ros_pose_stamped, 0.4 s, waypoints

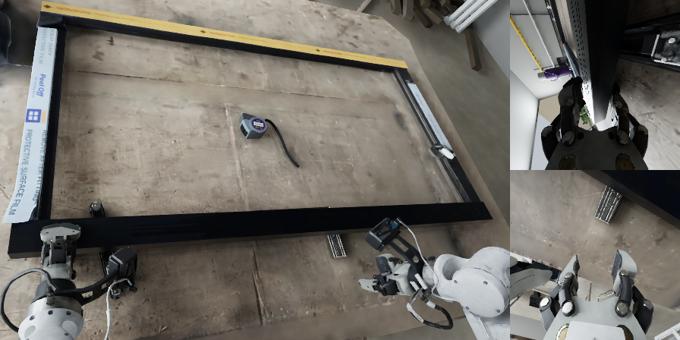R 264 -341 79, 31 15 -94, 43 -90 0, 62. L 412 266 33, 91 -1 -42, -42 1 -91, 44. Camera 147 196 731, 47 -39 -79, -20 -92 33
right_pose: {position: {x: 0.2641, y: -0.3408, z: 0.0786}, orientation: {x: -0.961, y: -0.216, z: -0.170, w: 0.038}}
right_gripper: {position: 0.0621}
left_pose: {position: {x: 0.4118, y: 0.2655, z: 0.0326}, orientation: {x: -0.591, y: 0.599, z: -0.383, w: 0.382}}
left_gripper: {position: 0.0438}

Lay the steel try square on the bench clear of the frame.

right_pose: {position: {x: 0.2639, y: -0.3405, z: 0.0779}, orientation: {x: -0.962, y: -0.214, z: -0.168, w: 0.037}}
left_pose: {position: {x: 0.4133, y: 0.2655, z: 0.0353}, orientation: {x: -0.591, y: 0.595, z: -0.386, w: 0.383}}
left_gripper: {position: 0.0000}
